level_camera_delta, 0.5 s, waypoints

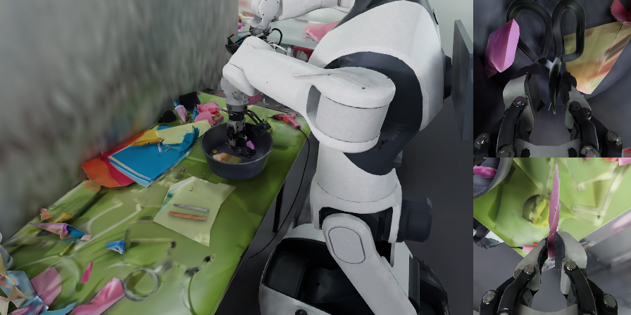R 57 498 1135, -19 97 -15, -37 7 93, 8. L -2 691 909, -1 98 -18, -55 -16 -82, 21. Camera 729, 0 64 77, 100 0 0

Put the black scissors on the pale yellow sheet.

R500500500500500500492 L493485490493522525479
